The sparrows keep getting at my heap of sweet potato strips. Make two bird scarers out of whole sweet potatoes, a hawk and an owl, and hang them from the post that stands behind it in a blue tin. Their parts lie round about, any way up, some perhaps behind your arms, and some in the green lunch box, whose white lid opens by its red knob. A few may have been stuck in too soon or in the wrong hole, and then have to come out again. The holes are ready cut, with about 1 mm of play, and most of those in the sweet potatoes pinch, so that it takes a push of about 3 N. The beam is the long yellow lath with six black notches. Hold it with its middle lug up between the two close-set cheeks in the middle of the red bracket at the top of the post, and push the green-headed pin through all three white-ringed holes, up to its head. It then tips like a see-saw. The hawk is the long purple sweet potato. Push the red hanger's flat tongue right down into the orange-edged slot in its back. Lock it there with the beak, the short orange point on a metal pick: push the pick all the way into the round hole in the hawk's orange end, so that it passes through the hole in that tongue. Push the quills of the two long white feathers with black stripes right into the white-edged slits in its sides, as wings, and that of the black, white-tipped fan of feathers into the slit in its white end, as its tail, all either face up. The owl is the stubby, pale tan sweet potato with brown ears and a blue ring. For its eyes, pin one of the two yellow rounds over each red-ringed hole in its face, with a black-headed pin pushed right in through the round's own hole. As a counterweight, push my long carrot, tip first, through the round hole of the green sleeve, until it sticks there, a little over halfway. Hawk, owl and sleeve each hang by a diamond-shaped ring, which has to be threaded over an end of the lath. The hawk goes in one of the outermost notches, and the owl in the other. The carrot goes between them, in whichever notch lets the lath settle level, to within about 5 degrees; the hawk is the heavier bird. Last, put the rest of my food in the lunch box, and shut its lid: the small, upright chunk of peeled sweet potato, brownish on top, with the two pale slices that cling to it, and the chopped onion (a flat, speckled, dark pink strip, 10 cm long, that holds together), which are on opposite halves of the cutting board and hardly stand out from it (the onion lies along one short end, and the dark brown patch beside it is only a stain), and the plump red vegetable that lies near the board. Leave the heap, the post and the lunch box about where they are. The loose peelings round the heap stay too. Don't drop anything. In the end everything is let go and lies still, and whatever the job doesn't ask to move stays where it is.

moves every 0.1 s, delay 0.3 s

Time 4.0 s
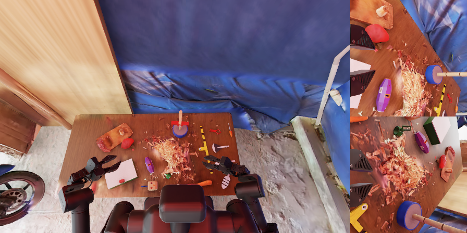C564 R544783317431565532540497592022e604751211 L415768314548569554567510427037e402745202

R480508476499488498500 L497515477494507505500
R479507476499487498500e513494510 L497516477493507504500
R476505473499485498500 L497517474493508505500
R479505476499487499500 L497515477494507504500
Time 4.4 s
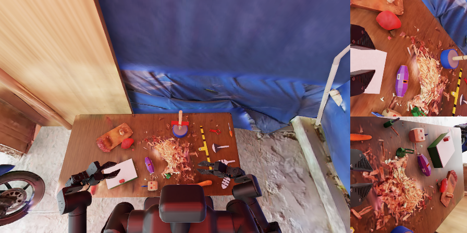C564 R535786307427566519523497597022e608748212 L413774305548577543558509419037e401740197

R479505477500488499500 L498515477493507504500
R478506474500486498500 L497517476493508505500
R479505475500487499500 L498516478494507504500e492481492
R478504476500487499500 L500513484495504503500e492482494
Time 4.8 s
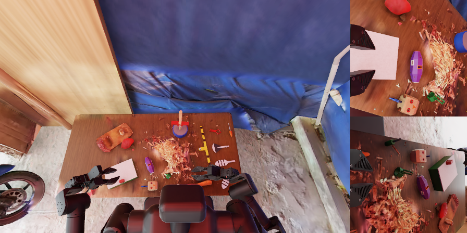C564 R526788298427568505505498600022e612746216 L412780296547583531549505413037e399736194

R479506476499487498500 L500509489496503502500
R480505478499488499500 L500507493498503502500
R488503488500493499500 L500505495
R491502490500494499500 L501504498
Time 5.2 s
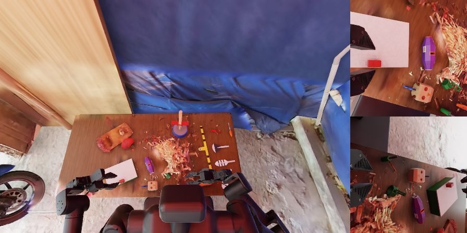C564 R517790288428569491487499599022e614747222 L412785289544587521542501409037e397730192

R491502489500494499500 L501505500
R490503489500494500500 L502505500e496495500
R492503491500495500500 L501504500e496494500
R494502493500496499500 L501503498
